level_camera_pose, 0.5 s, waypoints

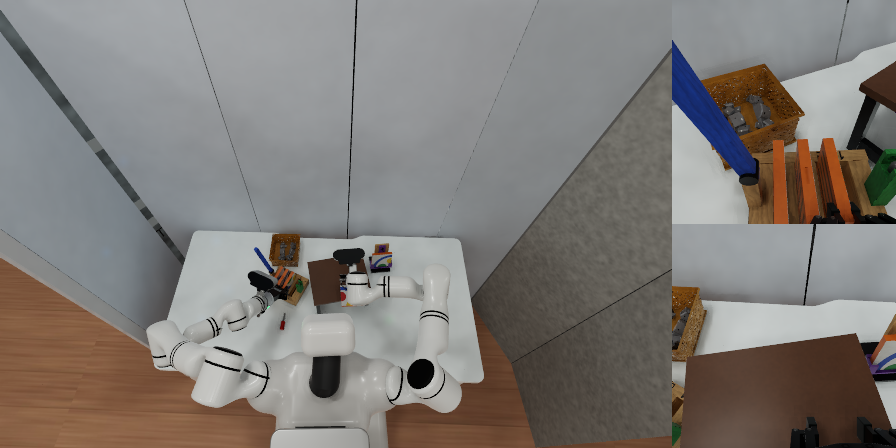R 50 1215 576, -2 87 49, 100 1 3, 40. L -209 1305 571, 31 73 61, 89 0 -45, 11. Camera 1384, 0 83 55, 100 1 0
R513804394498587549600501503040 L448826393531573561589500455011

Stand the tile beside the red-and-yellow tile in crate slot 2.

L448827392531573561590500456026
